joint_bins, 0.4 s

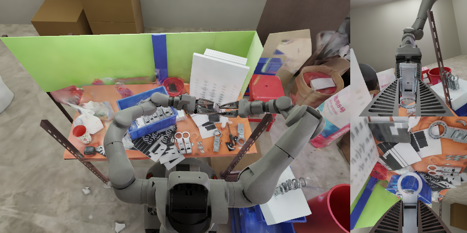R joints 61 -37 162 -85 -79 -64 -50, 527 -208 241, 23 83 -50, -96 11 -26, 31. L joints -12 26 120 -62 -86 -45 -53, 524 -169 268, -11 -99 -6, -95 12 -27, 38. Camera -171 36 1246, 54 2 -84, 3 -100 0

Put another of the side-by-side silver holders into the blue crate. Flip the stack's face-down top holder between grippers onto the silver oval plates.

129 129 127 126 127 128 129 115 128 128 128 129 128 128 128 0
